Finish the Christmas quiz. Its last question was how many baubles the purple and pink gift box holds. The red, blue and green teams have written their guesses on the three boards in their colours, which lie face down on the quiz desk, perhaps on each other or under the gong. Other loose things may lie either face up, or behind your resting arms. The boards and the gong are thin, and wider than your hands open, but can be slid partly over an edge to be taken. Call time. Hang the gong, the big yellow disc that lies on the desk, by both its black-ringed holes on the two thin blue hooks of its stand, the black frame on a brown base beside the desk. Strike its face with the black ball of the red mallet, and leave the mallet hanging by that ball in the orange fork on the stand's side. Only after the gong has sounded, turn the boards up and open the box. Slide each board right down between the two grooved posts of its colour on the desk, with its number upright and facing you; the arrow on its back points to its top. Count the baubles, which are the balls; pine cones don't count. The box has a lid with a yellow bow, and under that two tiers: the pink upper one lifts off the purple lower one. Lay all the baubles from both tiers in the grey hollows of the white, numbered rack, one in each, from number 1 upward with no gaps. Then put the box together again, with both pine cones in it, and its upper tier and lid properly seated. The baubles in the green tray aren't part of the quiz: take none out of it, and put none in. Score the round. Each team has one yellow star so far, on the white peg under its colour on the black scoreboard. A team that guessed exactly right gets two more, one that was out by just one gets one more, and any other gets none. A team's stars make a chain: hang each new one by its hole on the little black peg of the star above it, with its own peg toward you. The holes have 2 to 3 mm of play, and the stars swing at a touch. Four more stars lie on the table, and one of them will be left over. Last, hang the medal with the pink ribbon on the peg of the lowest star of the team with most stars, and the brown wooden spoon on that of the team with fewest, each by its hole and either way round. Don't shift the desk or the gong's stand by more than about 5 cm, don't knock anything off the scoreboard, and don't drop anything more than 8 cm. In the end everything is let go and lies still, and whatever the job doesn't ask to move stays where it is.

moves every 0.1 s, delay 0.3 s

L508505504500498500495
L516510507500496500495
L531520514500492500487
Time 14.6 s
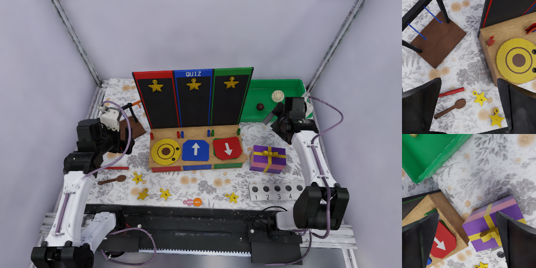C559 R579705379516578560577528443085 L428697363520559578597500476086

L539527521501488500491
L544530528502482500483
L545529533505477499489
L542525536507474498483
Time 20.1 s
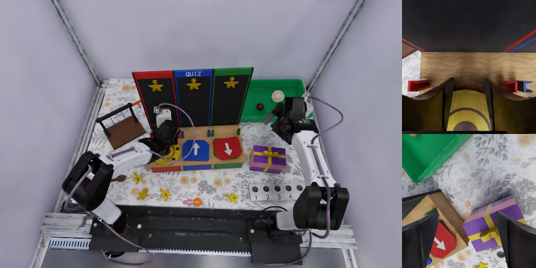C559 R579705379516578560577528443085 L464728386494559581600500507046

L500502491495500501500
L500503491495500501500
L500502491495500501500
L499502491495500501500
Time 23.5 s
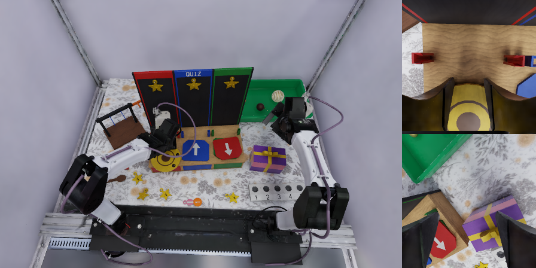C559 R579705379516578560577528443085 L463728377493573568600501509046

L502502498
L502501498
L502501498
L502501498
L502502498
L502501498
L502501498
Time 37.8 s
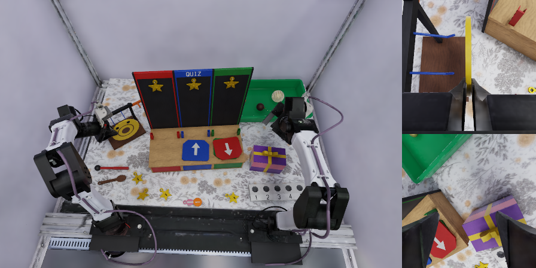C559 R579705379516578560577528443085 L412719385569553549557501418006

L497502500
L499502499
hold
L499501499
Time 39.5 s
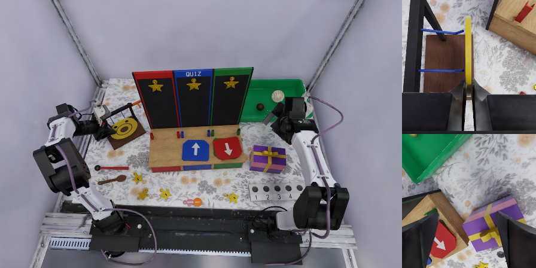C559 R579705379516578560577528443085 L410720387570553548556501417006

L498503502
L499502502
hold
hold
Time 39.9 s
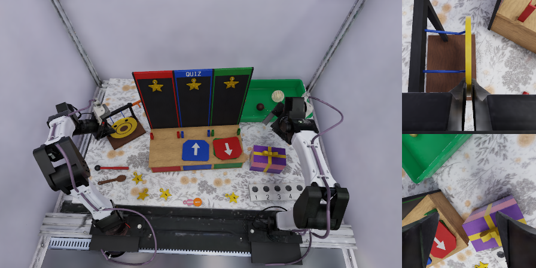C559 R579705379516578560577528443085 L409720388570553548556501417006

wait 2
L499501501
L498502502
L497503503
L497504503
L497504503
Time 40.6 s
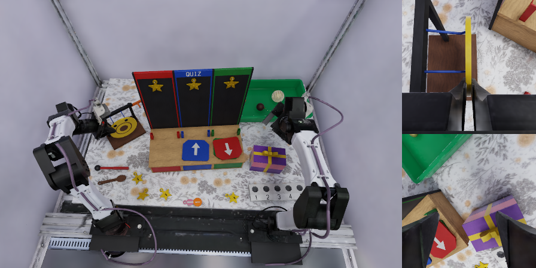C559 R579705379516578560577528443085 L409721388570553547556501417006

L497503503
L496503504
L496504504
L497503503
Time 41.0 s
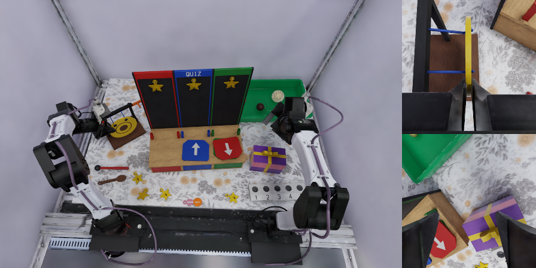C559 R579705379516578560577528443085 L408721390570554547556500417006

L498502501
hold
hold
hold
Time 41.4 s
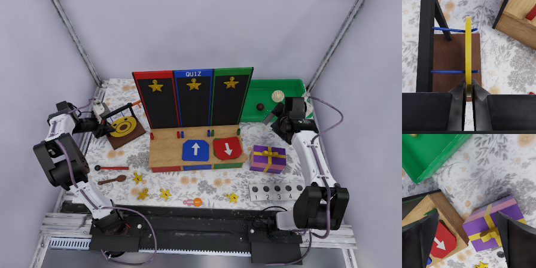C559 R579705379516578560577528443085 L408722391570554547556500417006

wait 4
L499501500499500500517
L499501500499500500517
L499501500499500500515
hold
hold
hold
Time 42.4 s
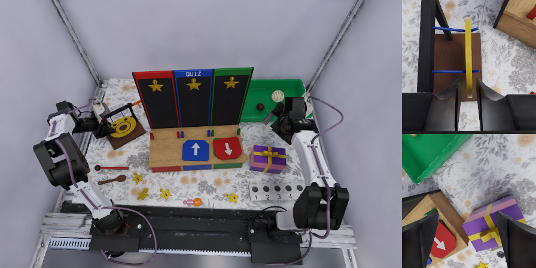C559 R579705379516578560577528443085 L407722391570554547555501417021

hold
hold
hold
hold
hold
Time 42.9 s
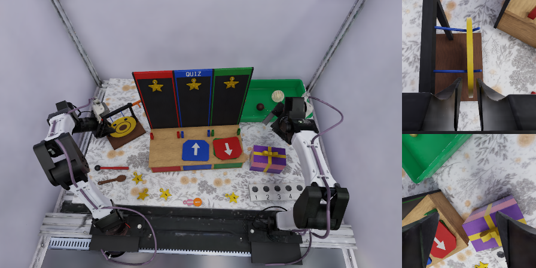C559 R579705379516578560577528443085 L407722391570554547555501417022

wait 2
L494495496497500505500
L488491491493500510500
L482483487489500516500
L480480482485500519500
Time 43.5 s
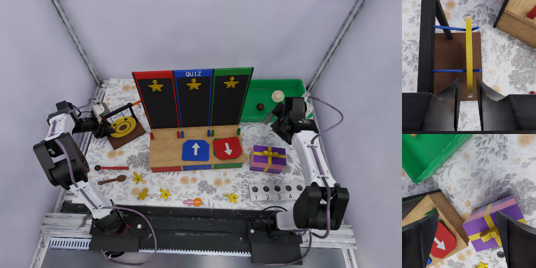C559 R579705379516578560577528443085 L407722391570555547555500417022

L486478480483497519500
L492478479481495517500
L501488477481487509500
L508493478482479503500
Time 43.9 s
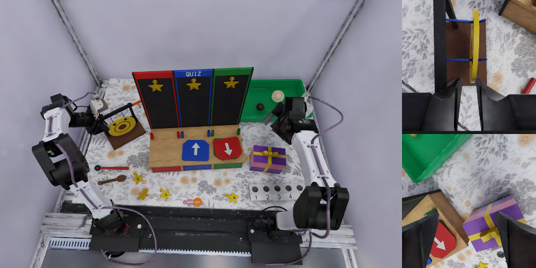C559 R579705379516578560577528443085 L401717390560567544556503417022

L511500477483469499500
L512503476483462497500
L512504480484458496500
L510504485486456496500
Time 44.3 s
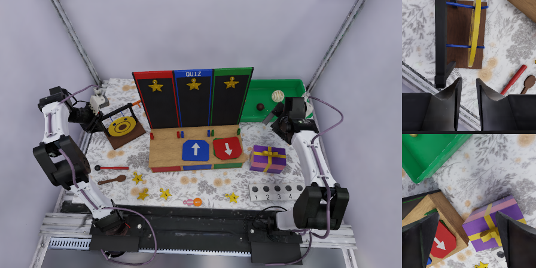C559 R579705379516578560577528443085 L399714386549579537564496423022

L509505487487454496500
L509506487487454496500
L510505488487453496505
L509505488488453497505
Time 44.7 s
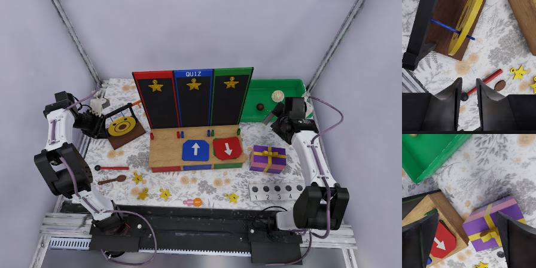C559 R579705379516578560577528443085 L402717378538585537586482452022

L509506488488453497505
L509507487488453497500
L509506487488453497500
L509507487488453497500
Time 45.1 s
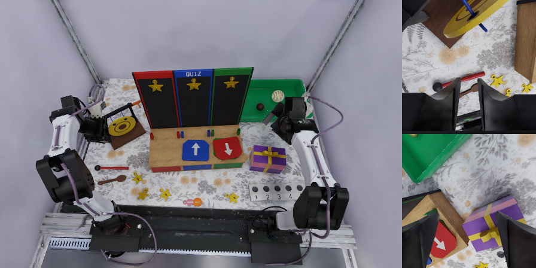C559 R579705379516578560577528443085 L405719373526590535597475494026

L509507486487453497500
L509508484487453497500
L510508482486453497500
L511509480486453497500
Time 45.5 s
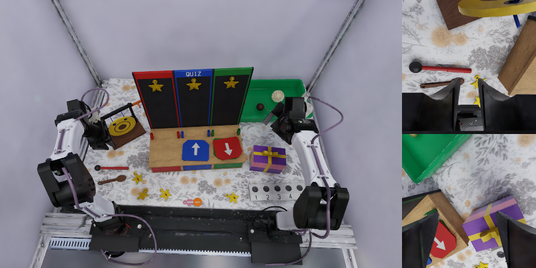C559 R579705379516578560577528443085 L407722368515594530589474536027

L512508479485453497505
L511509478485453497505
L511509477485453498505
L511510477484453498500
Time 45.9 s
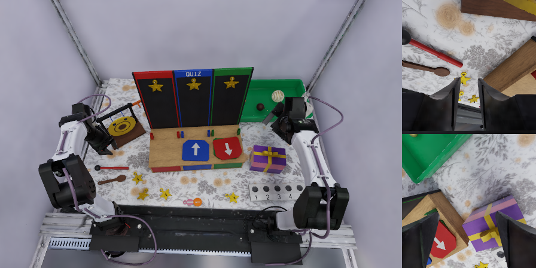C559 R579705379516578560577528443085 L410725364509597521566479572028

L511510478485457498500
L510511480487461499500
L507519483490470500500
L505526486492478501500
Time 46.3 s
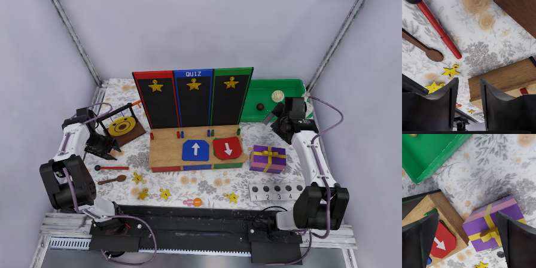C559 R579705379516578560577528443085 L413728359507599508525491596033

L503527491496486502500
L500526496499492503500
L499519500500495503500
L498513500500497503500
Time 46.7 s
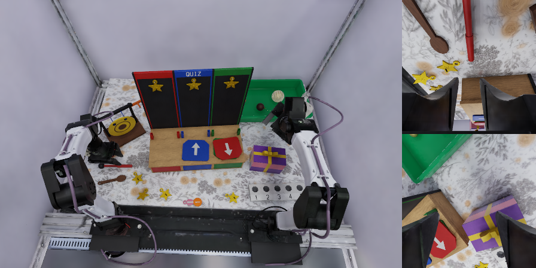C559 R579705379516578560577528443085 L415733354509600499502501600033

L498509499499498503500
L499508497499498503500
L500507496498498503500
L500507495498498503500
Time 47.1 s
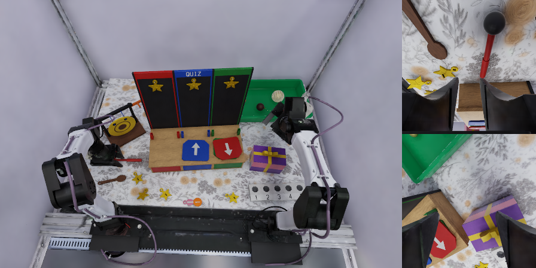C559 R579705379516578560577528443085 L415736355509600501500499600033

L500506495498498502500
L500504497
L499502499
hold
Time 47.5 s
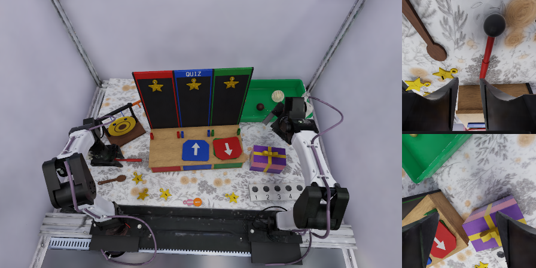C559 R579705379516578560577528443085 L415737355507600500499500600033

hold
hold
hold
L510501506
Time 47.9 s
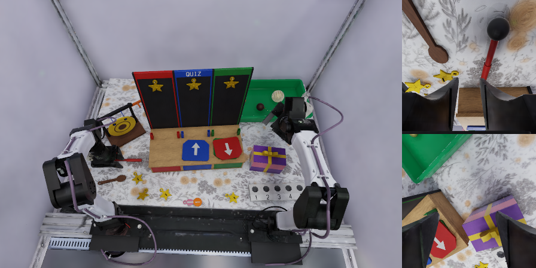C559 R579705379516578560577528443085 L415738354506600500497501600033

L519503512
L529505519
L532507524
L529509526
L524509529503496500500
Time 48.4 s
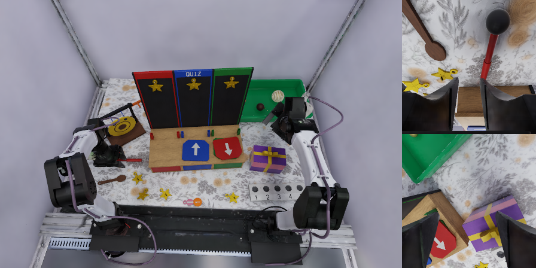C559 R579705379516578560577528443085 L419739355506600499499501600033

L514512525504496500500
L506515520504496500500
L501516515504497500500
L500517510503498500500
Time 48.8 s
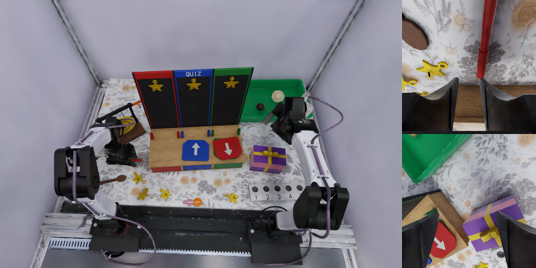C559 R579705379516578560577528443085 L428744359506600496501504600033

L500513505
L500508504
L500503504
L500502503
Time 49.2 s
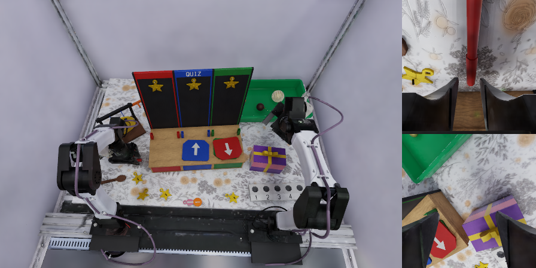C559 R579705379516578560577528443085 L429748362506600499498501600033

hold
hold
hold
hold
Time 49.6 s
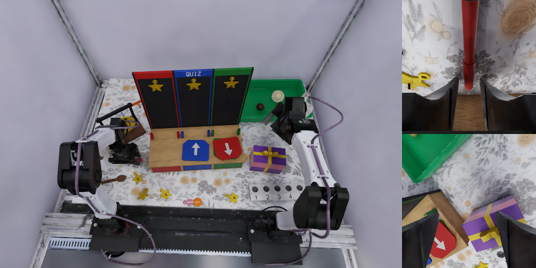C559 R579705379516578560577528443085 L429749363506600500498500600033

hold
L500501500499500500491
L500502500499500500491
L500502499499500500469
L500502499499500500475
L500502498499500500485
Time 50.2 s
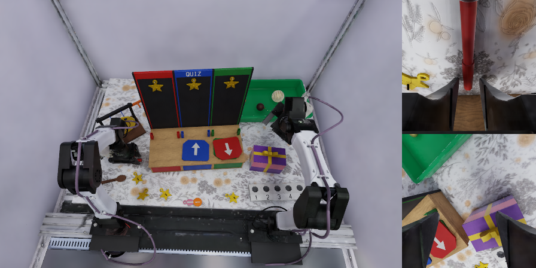C559 R579705379516578560577528443085 L430749363506600501498499600026

L500502497498500500489
L499502497499500500489
L499502497499500500489
L500491497
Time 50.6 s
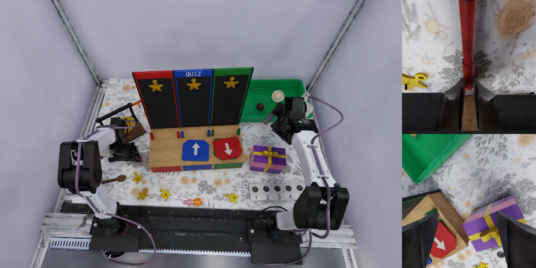C559 R579705379516578560577528443085 L430749364506600501498499600013

L500481497
L499469496499501501490
L498457498500502501490
L495454497502509505490
L493456492503515509490
L489464484502524513490
L486471480500529516490
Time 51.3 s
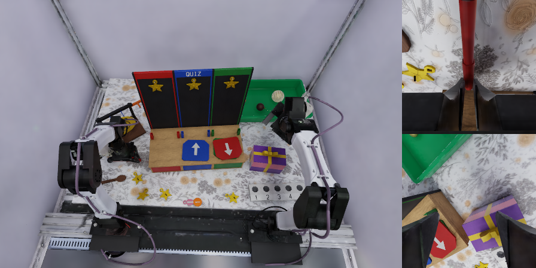C559 R579705379516578560577528443085 L429745362505600496498504600013

L483474482500533518490
L481475485501535519490
L480476488502536520490
L479477491503536520490
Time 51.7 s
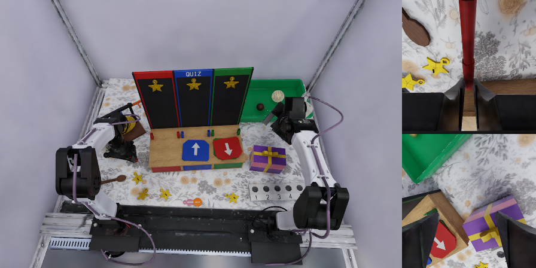C559 R579705379516578560577528443085 L427738357492600494520507598013

L477480492502536521490
L477484490501536521490
L476487491500536522490
L477487494501535521490
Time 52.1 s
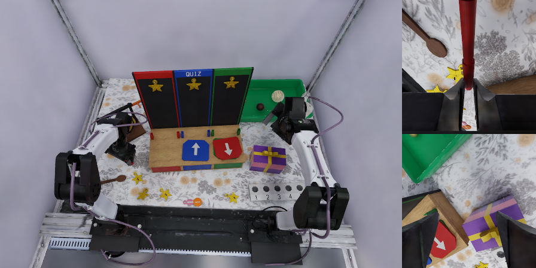C559 R579705379516578560577528443085 L424735354477597499546512588013

L477487500503535521490
L477488504503535521490
L477489507504536521490
L478490510504536521490
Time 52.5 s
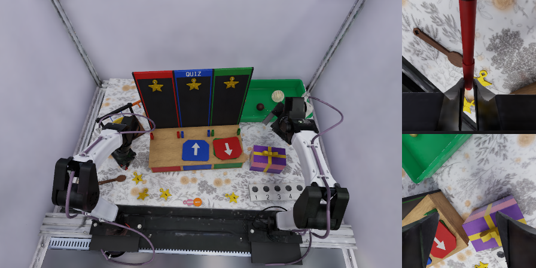C559 R579705379516578560577528443085 L420734349461592506569525568013

L478490513504536521490
L479490516505536521490
L480491519505535521490
L482491521506535521490
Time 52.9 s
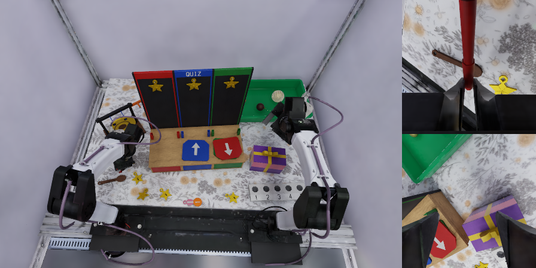C559 R579705379516578560577528443085 L414735347450584520583541538013

L483491524506535521490
L484491527507536521490
L484491531507536521490
L485491533508536521490
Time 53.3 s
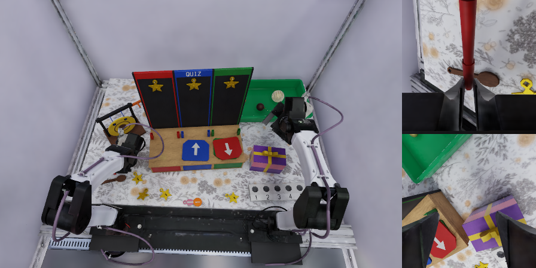C559 R579705379516578560577528443085 L410737348446577534584553512012

L487491537508534520490
L488490538509531518490
L492487538510526514490
L497486536511522510490
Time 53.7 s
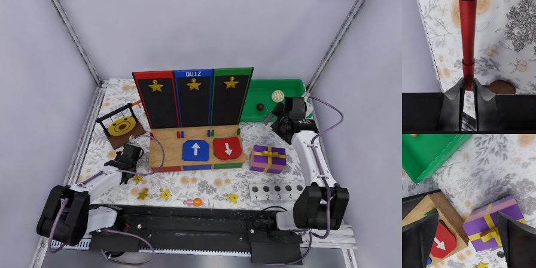C559 R579705379516578560577528443085 L405741349449569550572567482012

L501484531510516505490
L503484526510510502490
L503484521510506500490
L503486518509504499490
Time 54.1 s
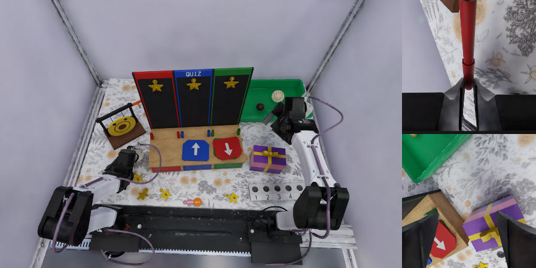C559 R579705379516578560577528443085 L402743354452563561556576467012

L502487515509503499490
L502488513508502498490
L502489511508502498490
L501491508506501498490
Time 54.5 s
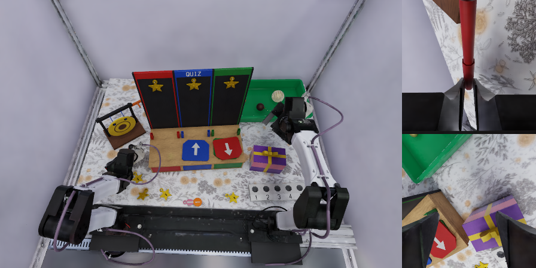C559 R579705379516578560577528443085 L402742357455560566553578465012

L501493506505501499490
L500497503
hold
L500501498
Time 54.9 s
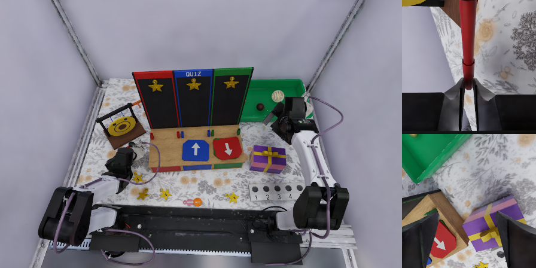C559 R579705379516578560577528443085 L403739360457557570554579469012

L500502498
L500502498
L500501498
L500501498
